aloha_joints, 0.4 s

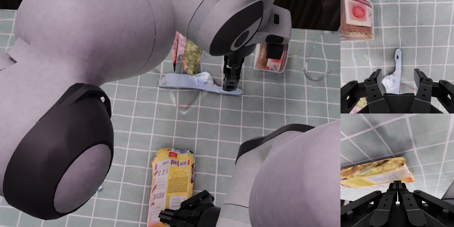R joints 25 8 0 -163 128 137 -37, 300 -12 43, 25 71 -66, -95 31 -2, 1. L joints -23 43 -9 -88 8 130 10, 613 -98 74, 0 1 -100, -100 -1 0, 56. Camera 86 -44 890, 45 6 -89, 13 -99 0
[-0.396, 0.749, -0.155, -1.538, 0.146, 2.268, 0.174, 0.66, 0.441, 0.140, -0.002, -2.841, 2.227, 2.393, -0.645, 0.02]

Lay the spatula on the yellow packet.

[-0.396, 0.822, -0.153, -1.513, 0.151, 2.320, 0.186, 0.66, 0.449, 0.111, 0.006, -2.893, 2.215, 2.412, -0.631, 0.00]
